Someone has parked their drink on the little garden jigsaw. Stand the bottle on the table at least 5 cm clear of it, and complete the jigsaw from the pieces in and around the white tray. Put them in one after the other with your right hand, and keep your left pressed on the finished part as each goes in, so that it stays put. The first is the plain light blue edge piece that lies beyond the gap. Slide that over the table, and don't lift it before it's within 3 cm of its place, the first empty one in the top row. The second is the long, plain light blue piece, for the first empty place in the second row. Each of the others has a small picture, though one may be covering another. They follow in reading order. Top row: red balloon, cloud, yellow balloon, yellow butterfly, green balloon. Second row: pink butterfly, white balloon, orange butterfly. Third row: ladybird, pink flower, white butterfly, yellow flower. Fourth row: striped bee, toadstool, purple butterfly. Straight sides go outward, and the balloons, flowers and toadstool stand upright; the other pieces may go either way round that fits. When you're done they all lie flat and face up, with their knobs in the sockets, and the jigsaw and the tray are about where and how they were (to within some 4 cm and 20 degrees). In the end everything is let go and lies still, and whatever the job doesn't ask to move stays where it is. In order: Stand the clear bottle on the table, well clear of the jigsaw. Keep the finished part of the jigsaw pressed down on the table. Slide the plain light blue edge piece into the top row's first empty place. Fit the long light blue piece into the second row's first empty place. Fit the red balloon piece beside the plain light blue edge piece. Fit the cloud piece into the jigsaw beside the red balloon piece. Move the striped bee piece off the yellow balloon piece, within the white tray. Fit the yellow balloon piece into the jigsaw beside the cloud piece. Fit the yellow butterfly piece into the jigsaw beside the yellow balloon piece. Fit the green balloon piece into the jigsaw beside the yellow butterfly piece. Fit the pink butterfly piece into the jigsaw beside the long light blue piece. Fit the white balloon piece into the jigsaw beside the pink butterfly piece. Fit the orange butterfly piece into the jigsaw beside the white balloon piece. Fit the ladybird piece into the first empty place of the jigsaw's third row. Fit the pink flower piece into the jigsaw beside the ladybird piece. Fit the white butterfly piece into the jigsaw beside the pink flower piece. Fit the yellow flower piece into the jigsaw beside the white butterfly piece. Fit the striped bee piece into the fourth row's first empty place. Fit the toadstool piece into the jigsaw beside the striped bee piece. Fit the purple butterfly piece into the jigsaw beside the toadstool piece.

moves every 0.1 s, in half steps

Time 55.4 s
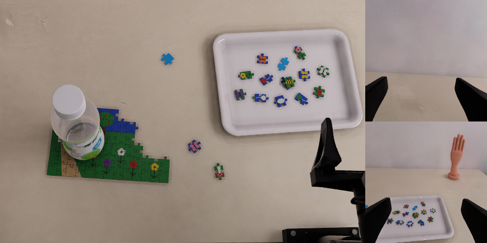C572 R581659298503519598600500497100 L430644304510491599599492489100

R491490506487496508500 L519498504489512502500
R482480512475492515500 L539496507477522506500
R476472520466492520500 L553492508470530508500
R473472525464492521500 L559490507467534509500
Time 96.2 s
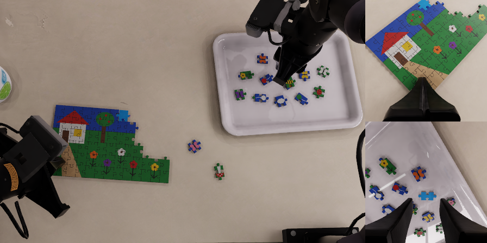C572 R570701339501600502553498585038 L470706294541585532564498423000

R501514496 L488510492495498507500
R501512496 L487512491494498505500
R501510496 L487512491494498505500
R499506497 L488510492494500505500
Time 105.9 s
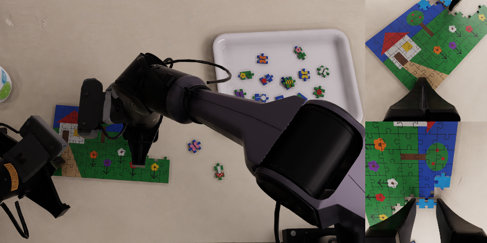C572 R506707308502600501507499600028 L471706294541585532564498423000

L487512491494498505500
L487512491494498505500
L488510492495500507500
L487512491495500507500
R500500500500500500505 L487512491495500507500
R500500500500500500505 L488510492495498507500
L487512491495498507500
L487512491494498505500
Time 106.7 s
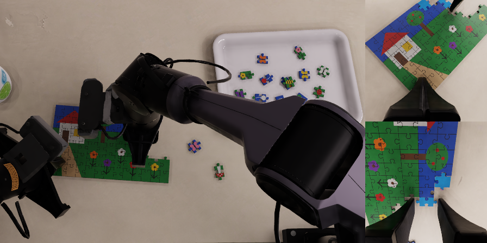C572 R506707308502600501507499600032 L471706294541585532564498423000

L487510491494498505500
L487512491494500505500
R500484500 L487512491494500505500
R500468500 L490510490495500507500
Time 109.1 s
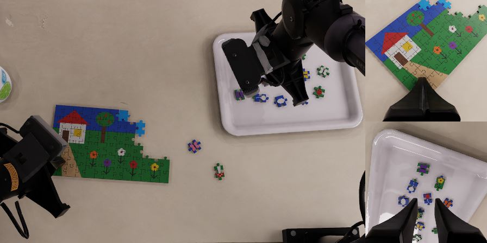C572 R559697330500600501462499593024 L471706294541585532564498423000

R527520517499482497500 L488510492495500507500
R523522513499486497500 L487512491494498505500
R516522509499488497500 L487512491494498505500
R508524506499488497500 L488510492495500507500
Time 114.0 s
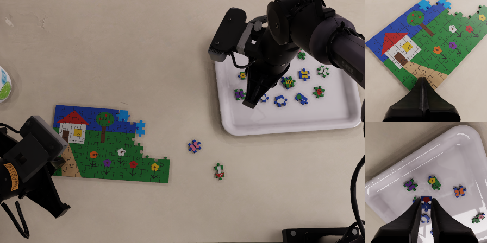C572 R554699328503600499547500588013 L471706294541585532564498423000

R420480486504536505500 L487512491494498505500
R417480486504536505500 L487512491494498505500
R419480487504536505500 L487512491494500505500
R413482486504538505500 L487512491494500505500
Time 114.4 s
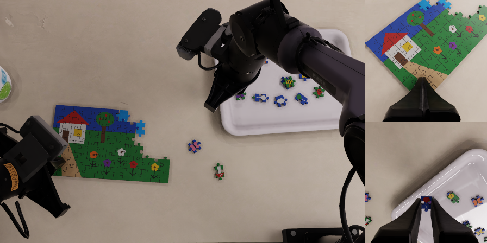C572 R542698325503600500562498578013 L471706294541585532564498423000

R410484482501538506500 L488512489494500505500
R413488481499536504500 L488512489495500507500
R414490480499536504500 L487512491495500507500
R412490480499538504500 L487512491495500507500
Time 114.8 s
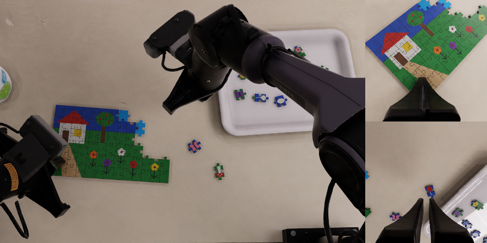C572 R528698321503600501576497565008 L471706294542585532564498423000

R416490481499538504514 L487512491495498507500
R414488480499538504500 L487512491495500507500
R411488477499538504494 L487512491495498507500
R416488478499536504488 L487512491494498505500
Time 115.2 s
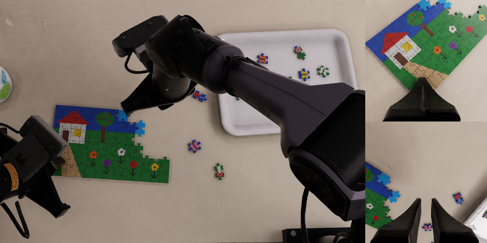C572 R514698318503600501587497549011 L471706294541585532564498423000

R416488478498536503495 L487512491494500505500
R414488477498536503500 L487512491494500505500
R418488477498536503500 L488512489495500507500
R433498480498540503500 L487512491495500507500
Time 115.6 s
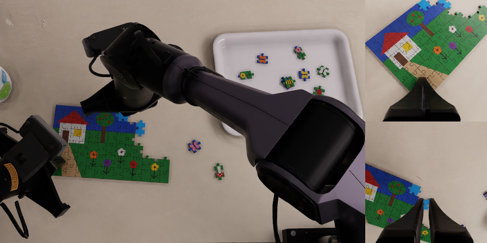C572 R501698314503600501595497532008 L471706294542585532564498423000

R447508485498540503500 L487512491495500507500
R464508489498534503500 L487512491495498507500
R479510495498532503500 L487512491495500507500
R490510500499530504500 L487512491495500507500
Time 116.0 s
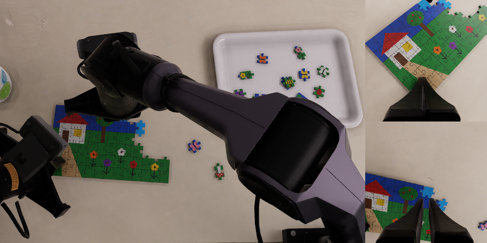C572 R497702312503600500599497514008 L471706294541585532564498423000

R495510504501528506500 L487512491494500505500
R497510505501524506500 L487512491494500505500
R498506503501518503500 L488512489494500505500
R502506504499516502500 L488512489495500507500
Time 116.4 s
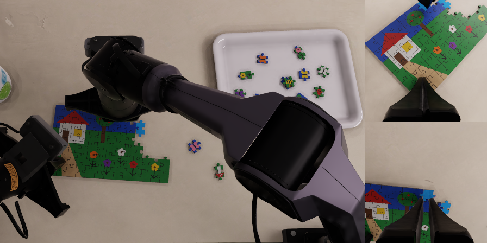C572 R497704312502600500600498502008 L471706294542585532564498423000

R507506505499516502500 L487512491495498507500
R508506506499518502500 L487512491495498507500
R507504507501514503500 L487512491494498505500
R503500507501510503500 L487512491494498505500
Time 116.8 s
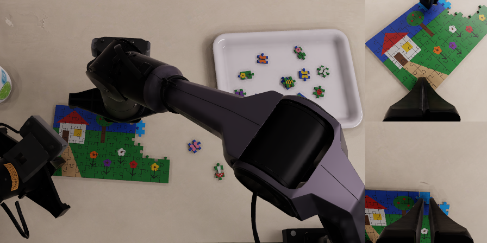C572 R498706312503600500600497495008 L471706294541585532564498423000

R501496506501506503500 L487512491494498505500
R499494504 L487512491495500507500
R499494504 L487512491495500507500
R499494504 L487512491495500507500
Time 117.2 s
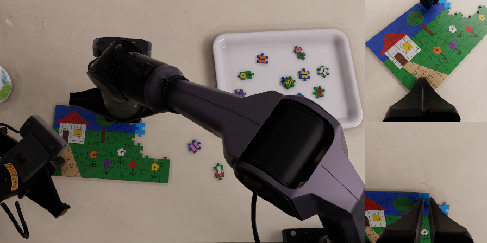C572 R498706313502600500600498494008 L471706294542585532564498423000

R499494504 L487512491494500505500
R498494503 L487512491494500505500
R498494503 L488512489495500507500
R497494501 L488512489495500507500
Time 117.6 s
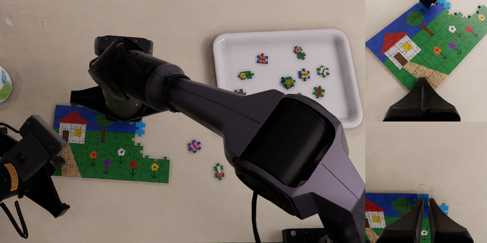C572 R498706313502600500600498493008 L471706294542585532564498423000

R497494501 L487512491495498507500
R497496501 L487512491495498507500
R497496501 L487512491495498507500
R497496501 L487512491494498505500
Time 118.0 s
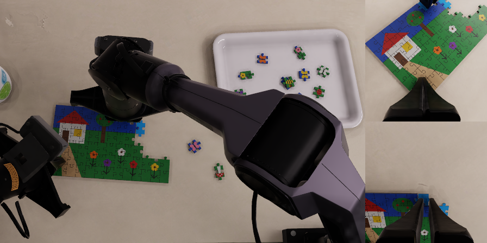C572 R498706313502600500600498493008 L471706294541585532564498423000

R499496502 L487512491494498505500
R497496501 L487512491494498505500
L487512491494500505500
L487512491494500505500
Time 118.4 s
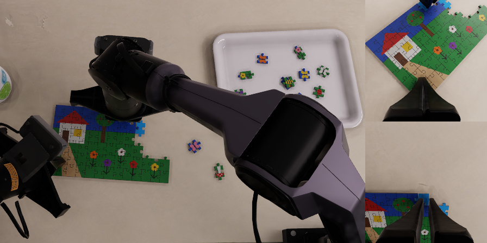C572 R498706313502600500600498493008 L471706294542585532564498423000

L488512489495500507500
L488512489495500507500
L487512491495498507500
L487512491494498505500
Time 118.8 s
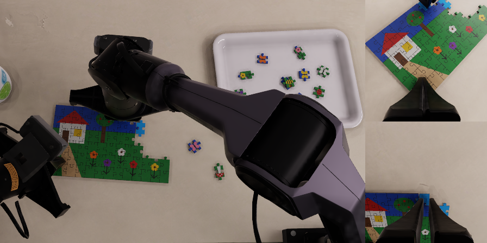C572 R498705313502600500600498493008 L471706294542585532564498423000

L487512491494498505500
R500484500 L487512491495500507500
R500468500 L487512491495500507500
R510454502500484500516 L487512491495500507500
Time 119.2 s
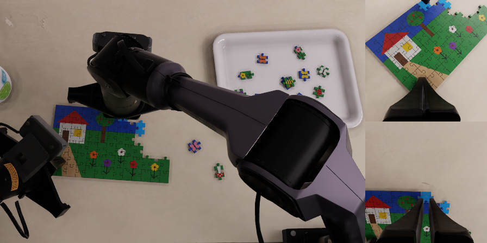C572 R497702313501600501600499494011 L471706294542585532564498423000

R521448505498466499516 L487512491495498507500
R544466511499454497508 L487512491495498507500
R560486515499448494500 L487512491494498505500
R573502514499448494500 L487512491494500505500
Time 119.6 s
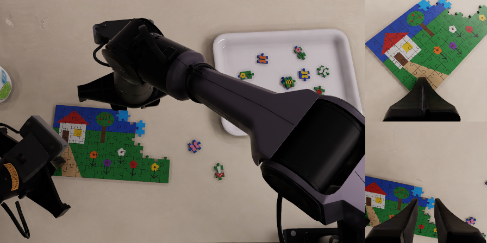C572 R503696316500600501599500516023 L471706294541585532564498423000

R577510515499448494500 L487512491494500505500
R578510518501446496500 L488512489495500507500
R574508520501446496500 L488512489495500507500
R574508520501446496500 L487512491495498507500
